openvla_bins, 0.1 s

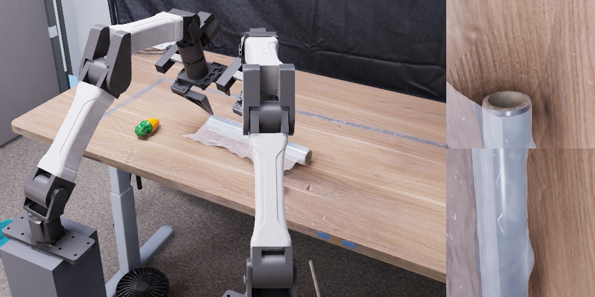R 142 -63 1404, 16 56 81, 56 -73 39, 73. L -10 -122 1505, 20 64 74, 56 -70 45, 74. Camera 796, 0 -85 -53

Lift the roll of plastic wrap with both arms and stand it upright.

128 128 128 128 128 128 253 128 128 128 128 128 128 255
